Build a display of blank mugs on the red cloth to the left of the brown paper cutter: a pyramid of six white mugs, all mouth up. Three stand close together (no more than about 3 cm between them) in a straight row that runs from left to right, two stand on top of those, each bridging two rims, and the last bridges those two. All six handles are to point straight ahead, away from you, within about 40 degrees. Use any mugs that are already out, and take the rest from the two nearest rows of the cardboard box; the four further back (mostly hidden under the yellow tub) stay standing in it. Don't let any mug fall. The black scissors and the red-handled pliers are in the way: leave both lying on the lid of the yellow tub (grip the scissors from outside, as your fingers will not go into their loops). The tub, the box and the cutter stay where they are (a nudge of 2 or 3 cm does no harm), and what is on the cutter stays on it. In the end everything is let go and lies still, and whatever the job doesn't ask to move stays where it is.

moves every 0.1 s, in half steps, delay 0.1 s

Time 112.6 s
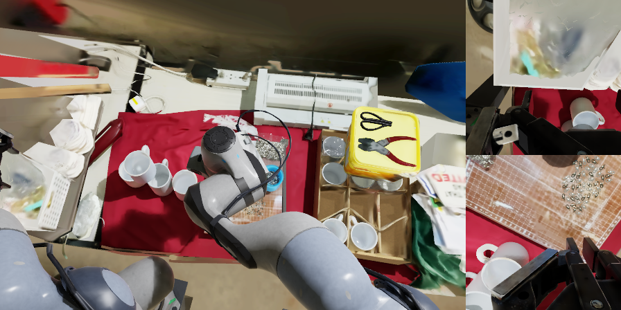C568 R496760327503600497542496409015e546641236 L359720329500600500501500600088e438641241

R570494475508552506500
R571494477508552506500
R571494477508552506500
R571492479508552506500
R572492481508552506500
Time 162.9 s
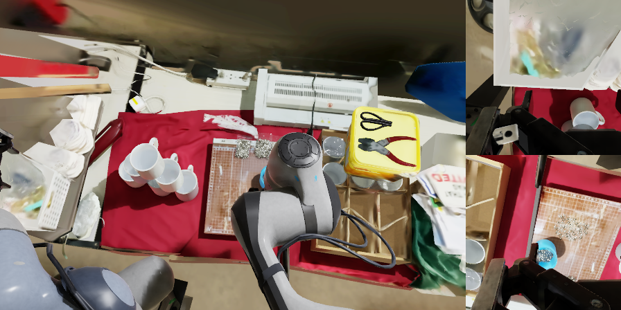C568 R525725310500600500401500485088e552644194 L359720329500600500501500600088e438641241

R499496504
hold
hold
hold
hold
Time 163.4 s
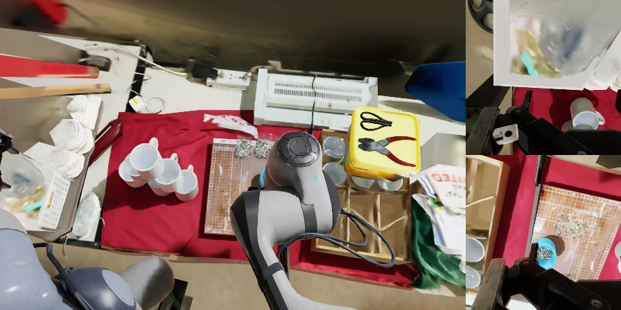C568 R525725311500600500401500485088e552644195 L359720329500600500501500600088e438641241

hold
hold
hold
hold
hold
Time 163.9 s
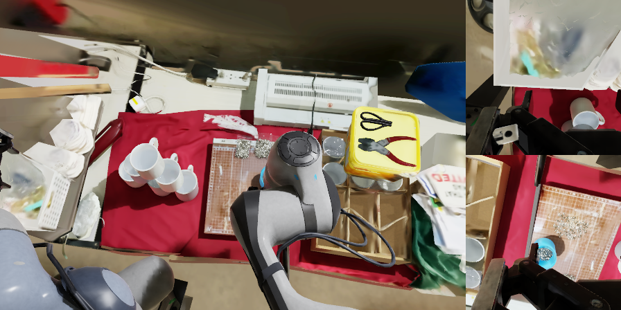C568 R525725311500600500401500485088e552644195 L359720329500600500501500600088e438641241

hold
hold
hold
hold
hold
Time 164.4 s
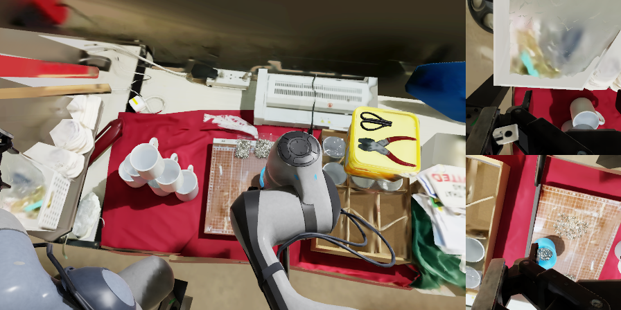C568 R525725311500600500401500485088e552644195 L359720329500600500501500600088e438641241

done
